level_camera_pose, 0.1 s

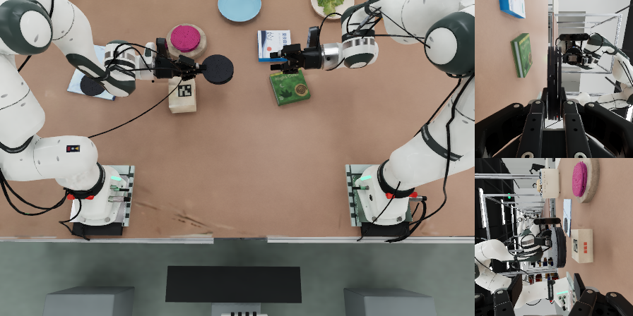R 122 918 642, -99 13 -1, 13 99 -2, 69. L -130 958 638, 100 7 2, 7 -100 1, 18. Camera 1121, 0 96 29, 100 0 0
R530729410401513499513599498069 L468739410600507502507400501018

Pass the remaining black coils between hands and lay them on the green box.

R529736413400500501500600500070 L480737413600502500502400500000
